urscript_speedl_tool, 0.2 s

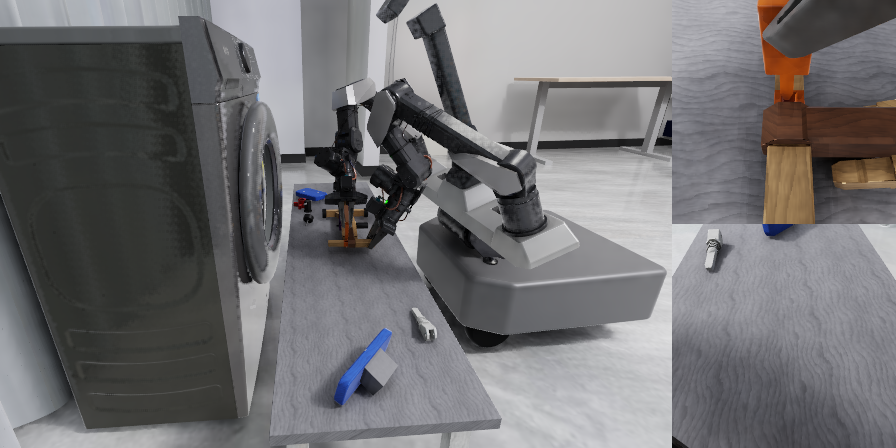R 27 385 950, 2 75 -66, -100 -1 -4, 8. L 96 442 953, -52 85 4, -4 -7 100, 32. Camera 770, 0 37 93, 100 1 0

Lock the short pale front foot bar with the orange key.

speedl(in_tool([0.000, 0.000, 0.000, 0.00, 0.00, 0.00]), a=5) # right
rq_move(255) # right
speedl(in_tool([0.000, 0.000, 0.000, 0.00, 0.00, 0.00]), a=5) # left
rq_move(255) # left
